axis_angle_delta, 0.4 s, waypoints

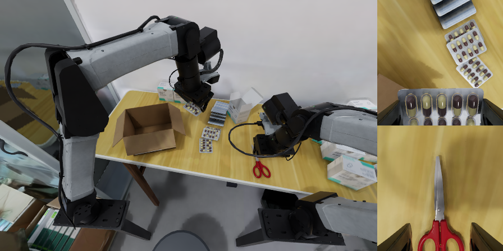R 206 -239 55, 24 5 -97, 8 -100 -3, 51. L 323 -1 171, 17 -14 -98, -66 -75 -1, 69. Camera -86 -9 531, 65 6 -76, 6 -100 -3

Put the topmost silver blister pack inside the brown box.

right position: 1.7 -5.5 9.9; rotation: -0.88 0.28 -0.39 2.2; gripper: 9.3
left position: -3.0 12.6 -0.1; rotation: 0.35 0.31 -0.88 23.3; gripper: 6.5
